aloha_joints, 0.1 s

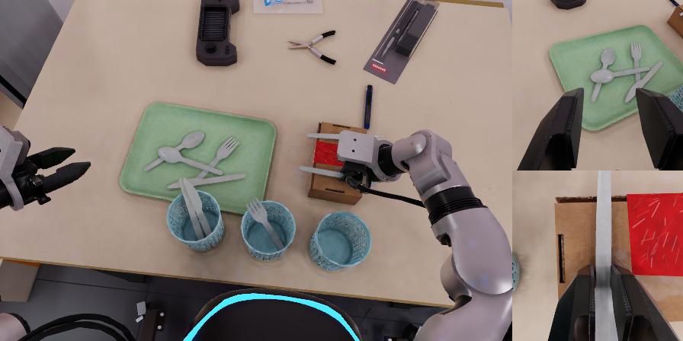R joints -87 -53 83 40 42 10 68, 355 -124 68, 5 50 -86, 100 -10 0, 13. L joints -8 77 33 18 -41 40 -70, 283 328 178, 71 -52 -48, -51 -85 15, 40. Camera 96 15 669, 38 5 -92, 12 -99 0
[-0.141, 1.341, 0.568, 0.323, -0.719, 0.693, -1.224, 0.49, -1.524, -0.918, 1.449, 0.692, 0.738, 0.175, 1.184, 0.15]

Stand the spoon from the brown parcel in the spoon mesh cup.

[-0.141, 1.341, 0.568, 0.323, -0.719, 0.693, -1.224, 0.49, -1.543, -0.934, 1.452, 0.676, 0.737, 0.190, 1.200, 0.00]
